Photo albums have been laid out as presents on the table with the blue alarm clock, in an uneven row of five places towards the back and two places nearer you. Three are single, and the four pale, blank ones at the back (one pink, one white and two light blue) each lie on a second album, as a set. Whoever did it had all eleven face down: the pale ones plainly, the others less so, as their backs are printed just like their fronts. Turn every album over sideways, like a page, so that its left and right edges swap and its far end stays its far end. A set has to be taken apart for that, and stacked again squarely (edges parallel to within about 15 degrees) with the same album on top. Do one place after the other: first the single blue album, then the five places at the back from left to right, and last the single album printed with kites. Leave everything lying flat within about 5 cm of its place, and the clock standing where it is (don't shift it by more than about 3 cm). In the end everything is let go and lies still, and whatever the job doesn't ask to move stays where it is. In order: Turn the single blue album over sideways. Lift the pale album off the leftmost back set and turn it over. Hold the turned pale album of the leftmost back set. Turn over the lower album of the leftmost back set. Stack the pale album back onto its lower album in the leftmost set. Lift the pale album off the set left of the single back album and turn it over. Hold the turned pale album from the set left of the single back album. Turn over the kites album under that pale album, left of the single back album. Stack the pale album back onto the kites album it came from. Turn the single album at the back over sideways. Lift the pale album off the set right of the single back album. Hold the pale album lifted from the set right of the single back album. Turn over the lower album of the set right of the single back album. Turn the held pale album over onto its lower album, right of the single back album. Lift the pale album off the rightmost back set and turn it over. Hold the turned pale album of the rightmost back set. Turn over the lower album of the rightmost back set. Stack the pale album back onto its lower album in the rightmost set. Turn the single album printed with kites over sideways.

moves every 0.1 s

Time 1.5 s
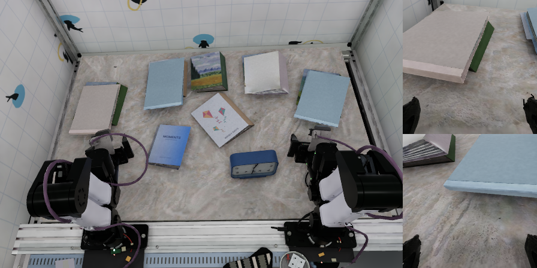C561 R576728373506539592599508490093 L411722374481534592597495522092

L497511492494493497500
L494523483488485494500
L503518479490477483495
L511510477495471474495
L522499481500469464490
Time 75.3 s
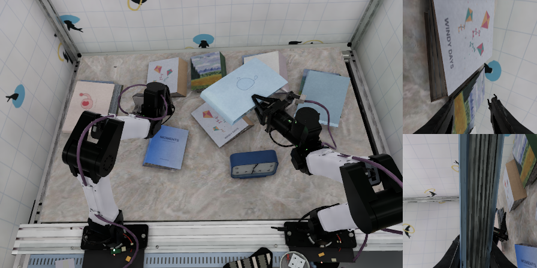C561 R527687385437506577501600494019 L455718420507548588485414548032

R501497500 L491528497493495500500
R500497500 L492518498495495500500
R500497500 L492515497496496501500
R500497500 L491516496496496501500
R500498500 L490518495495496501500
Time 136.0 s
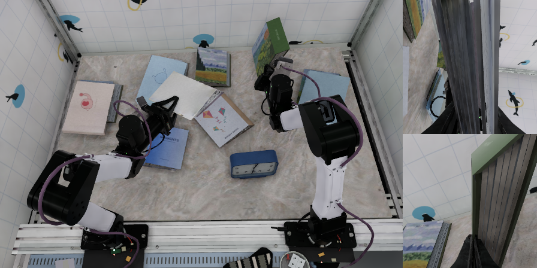C561 R546706433496513599596527501002 L471688388560502580491401509025

R518519493490493414499
R519520493489493414499
R520523493489493415499
R520525494489492415499
R520528495489491417499
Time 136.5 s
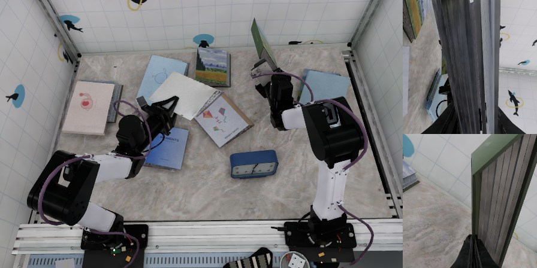C561 R548707432496519598575435515002 L471688388560502580491401509025

R520528495490490419499
R518523498494493431499
R518520500498495442499
R517531500498498460499
R516542500497500474499
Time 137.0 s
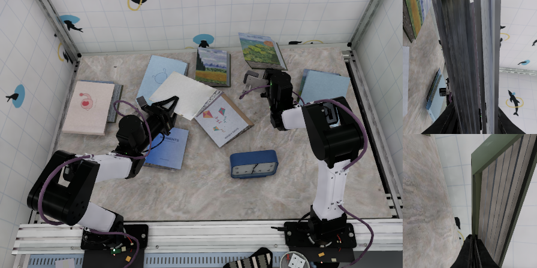C561 R548707432496518598513403519002 L471688388560502580491401509025

R516564495489502484499
R516581490482502489499
R514588482473501492499
R512594476466500493499
R511586476466500495514
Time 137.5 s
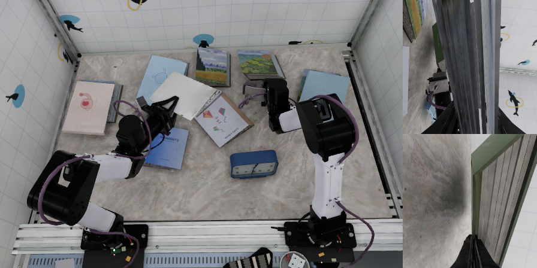C561 R549720431497529596503404529002 L471688388560502580491401509025

R510577478468500497500
R510564482475500498500
R511556483479501499491
R516554481481504498494
R520552480482507496500
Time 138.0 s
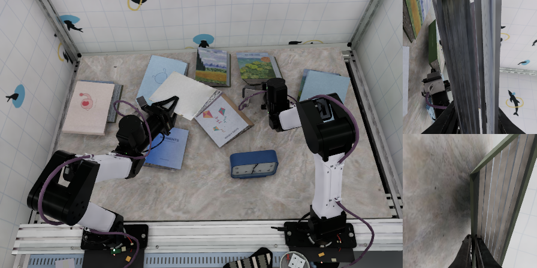C561 R548726430496540592501408540005 L471688388560502580491401509025

R520549473482507496507
R519547467481506496500
R518528464483506496505
R517508464487506497500
R514494471491506498510
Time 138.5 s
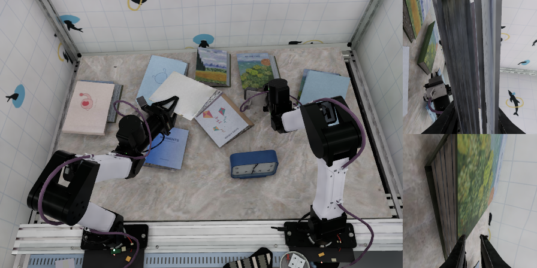C561 R550720426497540592501408540015 L471688388560502580491401509025

R513496477493506499509
R513526476487505498505
R512550476481505496500
R512560476479504496500
R512559476480504496500
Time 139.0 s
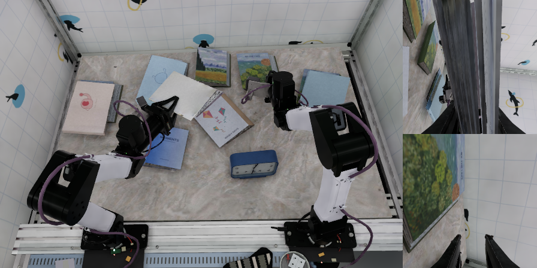C561 R550708426497532595504405532022 L471688388560502580491401509025

R512558477480504496500
R512558477480504496500
R510551480482504496500
R508541485486503496500
R506532489489502497500
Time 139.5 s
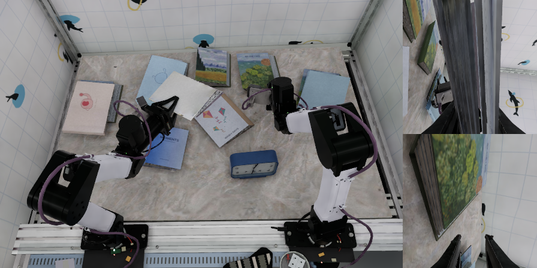C561 R553718422501542591503409542022 L471688388560502580491401509025

R503524493492501498500
R501514496495500499500
R500505498
hold
hold
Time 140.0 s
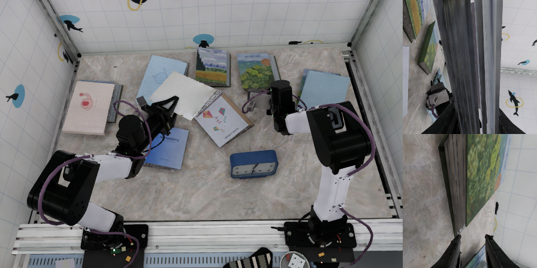C561 R553723420502548588502412548022 L471688388560502580491401509025

R499498501
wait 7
R483493495499487501500
R467487488498475503500
R452465478504462501508
R444439471512453500508
R441417463526452503515
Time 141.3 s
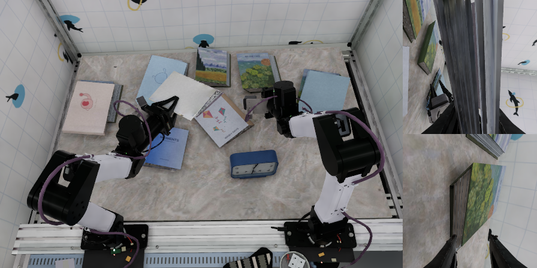C561 R544719415480548585492413548029 L471688388560502580491401509025

R440410457536454507512
R441423447537456511520
R441429442536457513514
R442429438535458516520
R445425435535458518514
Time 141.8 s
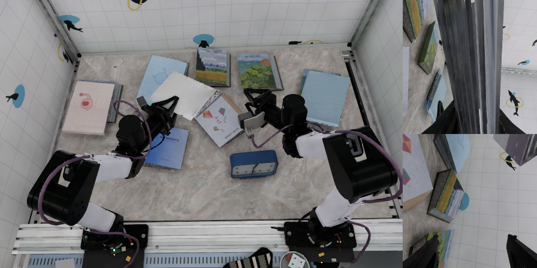C561 R523698395431514571492401511063 L471688388560502580491401509025

R450430437530461520520
R454438439524463521514
R458455457514472518519
R463474475505480513512
R468489498498492507506
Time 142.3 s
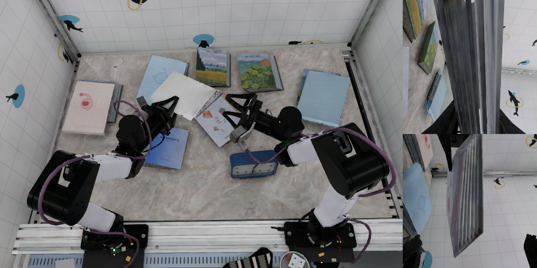C561 R506686380411488544511401496091 L471688388560502580491401509025

R472492517495501504500
R472488522498503503500
R473491525498504501500
R478494521498503501500
R483494517
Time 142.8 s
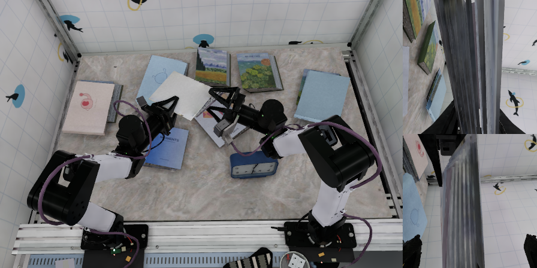C561 R494683384410486542514401498091 L471688388560502580491401509025

R491495512500502500493
R495495509500502500493
R497495507
R498495507
R498494506
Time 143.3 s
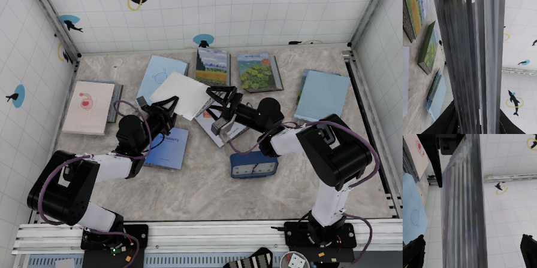C561 R493683385410487542513401499085 L471688388560502580491401509025

R498494506
R498495505
R499497503
hold
hold
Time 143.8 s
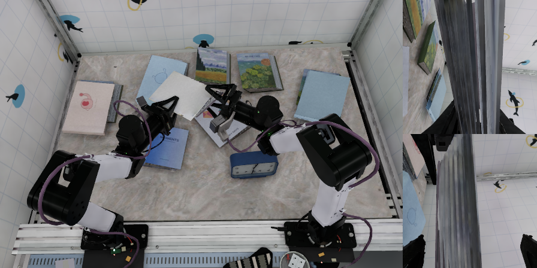C561 R493682387411487544514401498085 L471688388560502580491401509025

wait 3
R500496499503500502500
R500493499505500503500
R500495498506500503488
R500495498507500504488
R500495498506500503474
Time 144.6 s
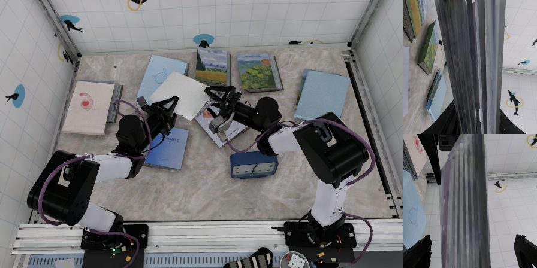C561 R492683387411486544514401498074 L471688388560502580491401509025

R500496498505500503480
R501494497505500502470
R501493497504500502480
R502493497504500502470
R502491497504500503475
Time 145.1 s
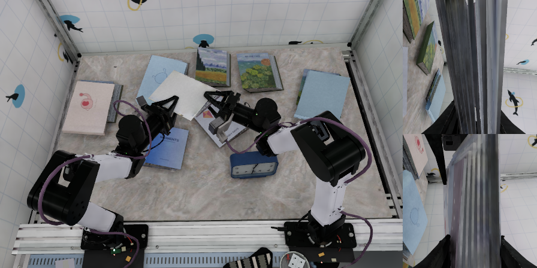C561 R492685387411486544514401497040 L471688389560502580491401509025

R502489497505500503461 L500502499499500500514
R502486497506500504462 L500503499
R503484497507500504462 L500507492497503501519
R503480497508500505490 L500512485495505502507
R505479499506502506490 L492517473492506503512
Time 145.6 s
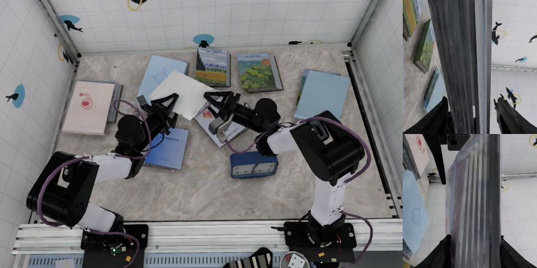C561 R492685387411487544514401498038 L472686387562500578491401507045

R506479502504504506490 L484525463489506504509
R511483508492508510490 L473525460490502503505
R516487513481512515490 L469523462492499503500
R523488518466517525490 L473518470494497502500
R529487519456521533490 L480514479496497501500
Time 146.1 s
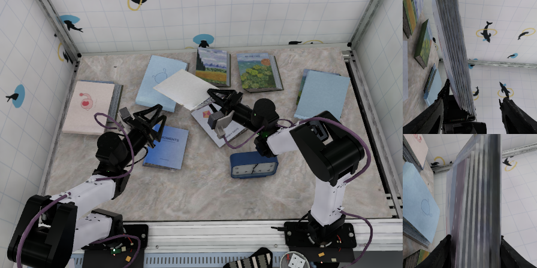C561 R495689392419491558524405519038 L461682375561495579489401502052

R534483519452524543490 L490519488494499502500
R536478519452526551490 L495526493491500503500
R537478518455528558490 L498528495490501503500
R538481518457529563490 L499528495490501503500
R538481517462530567490 L499527496491500503500
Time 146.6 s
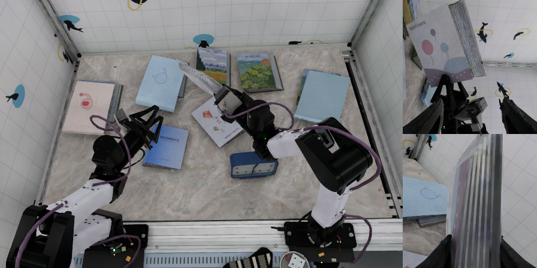C561 R505693400448504585575455548037 L459682373560495580489401502052

R537479517466532571490 L499526496491500502500
R536476518472532574490 L499522497492500502500
R535472521478532577490 L499514498495500501500
R537473525483532579466 L499507499
R538480528485532580468 L500503499
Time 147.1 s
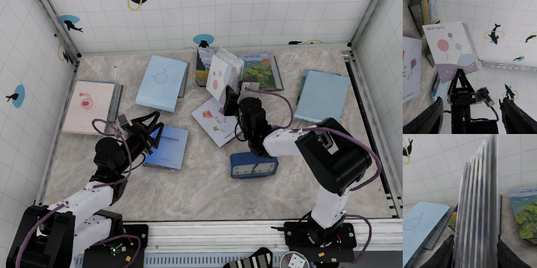C561 R515698405480517597591539512033 L459688372560502580491401509052

R542492532487531580468
R550506537486532579468
R553517540487532577490
R552521540489531577490
R541517536495527569490
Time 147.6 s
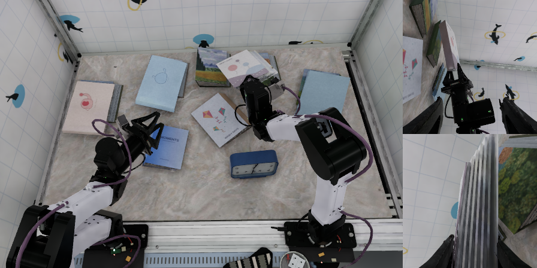C561 R532707419502532595526591468033 L459688372560502580491401509052

R532511533501524561490
R516504525507515546490 L500498500
R505498520511508534490 L500498500
R499502513508503522490 L500498500
R498513509501500514490 L500498500
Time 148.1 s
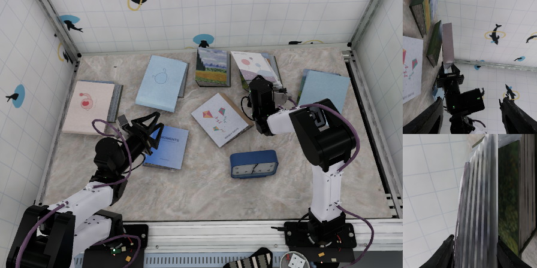C561 R538715425508535593481592467033 L459688372560502580491401509052

R500526502491499508490 L500498500
R503539496481498504490 L500498500
R504545493475498503514 L500498500
R505552490469497503500
R505549490472497503509
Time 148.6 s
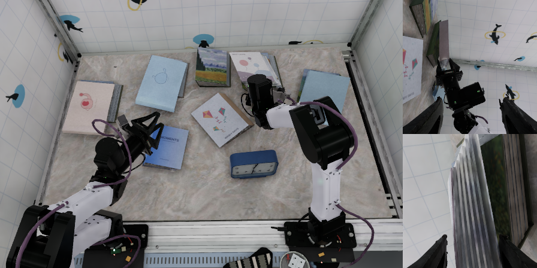C561 R537721426506548588477586455045 L459688372560502580491401509052

R505531495483498503500
R505512501493499503510
R505509503495499503511
R511508499496502501526
R514505496498504499521
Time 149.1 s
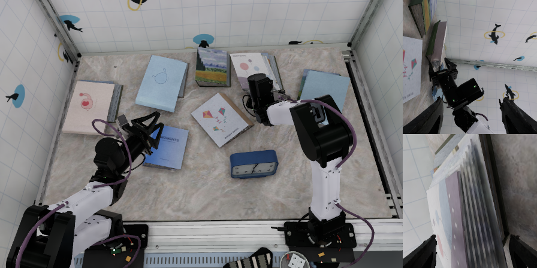C561 R538725426506555583476582448069 L459688372560502580491401509052

R513506484497503497516
R512508473496503496506
R510499465495502496500
R508483465497501496500
R504475473499500497500
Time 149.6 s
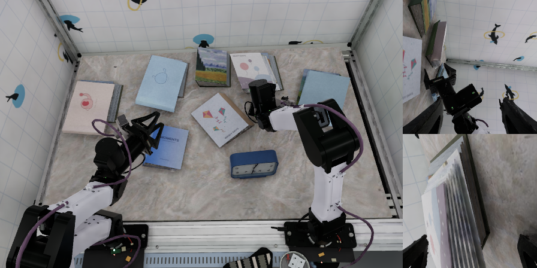C561 R540724418508557582479581446079 L459688372560502580491401509052

R502471481501500499500
R505482487
R507495488497501498500
R507503489496501498500
R507503489497501498500
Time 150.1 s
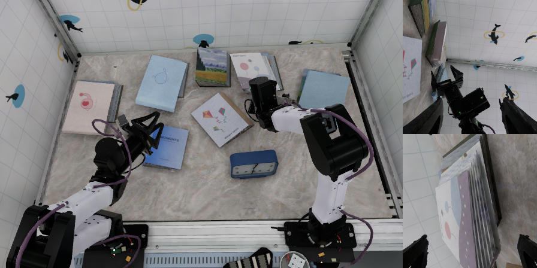C561 R539718417507555583479582447079 L459688372560502580491401509052

R506501491498501498500
R506501491
R505500492
R504499495
R502498498
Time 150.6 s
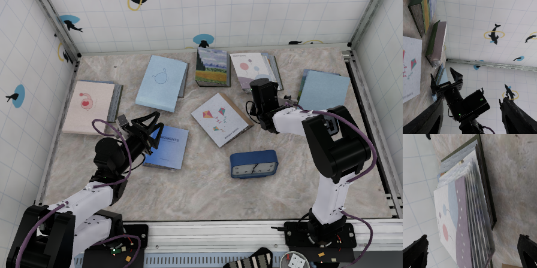C561 R541718415509556582479582446079 L459688372560502580491401509052

hold
hold
hold
R488488508508494505500
R476475515517488510500
R471473517524482511494
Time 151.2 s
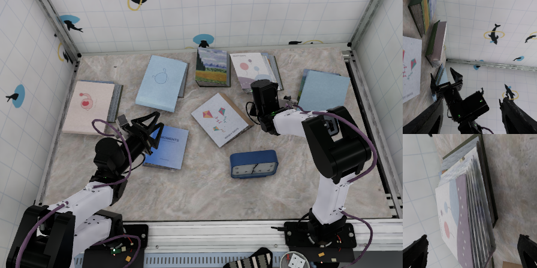C561 R539717415505553585479584449078 L459688372560502580491401509052

R468472517529478509494
R474487517524480506488
R479502517517483502491
R487513519509488500495
R494516520504492499500
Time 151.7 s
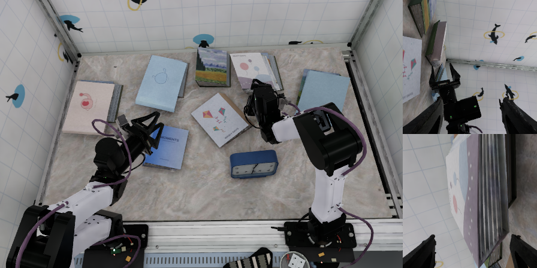C561 R533718418489538592483590460066 L459688372560502580491401509052

R495514522502495500500
R493509526503495501500
R492506528503496501500
R494508527502496501500
R496507521501496501500
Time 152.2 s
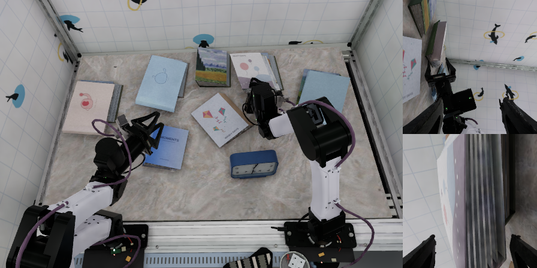C561 R533722424489539592484590460066 L459688372560502580491401509052

R497506515501496500500
R497503510501497500486
R497502508502498500486
R499496508505499500476
R501488508508501501482
